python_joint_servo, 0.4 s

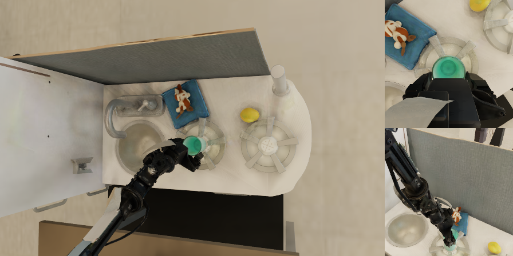R joints 2 29 36 -45 14 79, 310 -22 84, 26 -18 -95, -55 -83 1, 55. Camera 353 -246 732, 2 31 -95, 2 -95 -31
arm.servo_j([0.037, 0.499, 0.631, -0.787, 0.248, 1.384])
arm.gripper.move(0.055)

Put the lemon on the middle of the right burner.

arm.servo_j([-0.043, 0.441, 0.532, -0.376, 0.414, 1.121])
arm.gripper.move(0.056)
